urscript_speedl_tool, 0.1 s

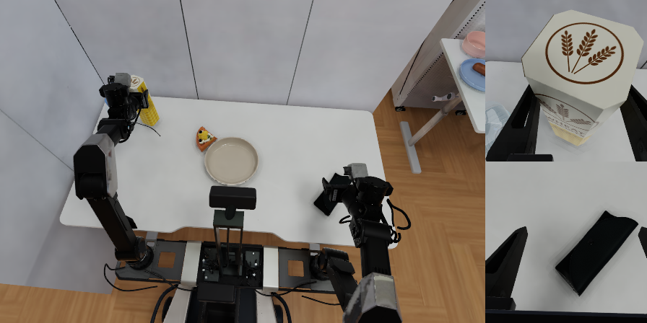R 320 764 345, -2 58 82, 100 0 2, 96. L -361 752 682, -1 38 93, 100 0 1, 63. Camera 952, 2 88 47, 100 -2 0

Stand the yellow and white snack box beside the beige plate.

speedl(in_tool([0.000, 0.000, 0.000, 0.00, 0.00, 0.00]), a=5) # right
rq_move(0) # right
speedl(in_tool([0.033, 0.099, -0.043, -0.12, 0.01, 0.04]), a=5) # left
rq_move(139) # left
